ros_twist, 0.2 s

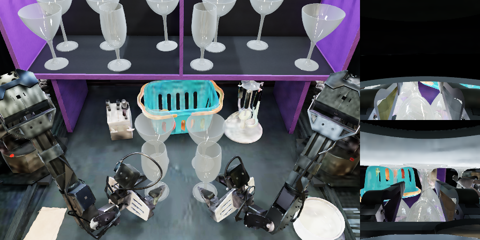R -104 -77 39, 72 64 -26, -67 74 -2, 51. L -100 75 37, 74 -62 -26, 65 76 1, 51. Camera -635 2 745, 75 0 -66, 1 -100 1

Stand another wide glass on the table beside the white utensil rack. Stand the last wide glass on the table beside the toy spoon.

right_twist: {linear: {x: -0.073, y: -0.123, z: 0.046}, angular: {x: -0.01, y: 0.01, z: -0.16}}
right_gripper: {position: 0.052}
left_twist: {linear: {x: -0.055, y: 0.127, z: 0.047}, angular: {x: 0.00, y: 0.03, z: 0.16}}
left_gripper: {position: 0.052}
